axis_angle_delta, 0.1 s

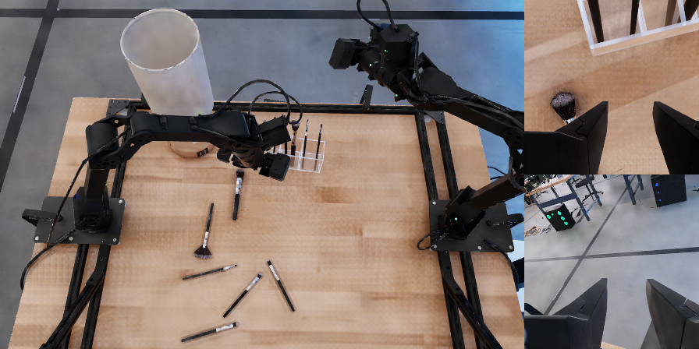R 359 -159 301, 83 46 -32, 33 -86 -38, 25. L 135 43 82, 16 -21 -97, -38 -91 14, 30. Camera -326 35 1025, 42 0 -91, 2 -100 1

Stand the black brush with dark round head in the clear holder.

right gripper: 2.5
left position: -1.9 4.5 -3.7; rotation: 0.46 0.71 0.53 22.3; gripper: 3.1
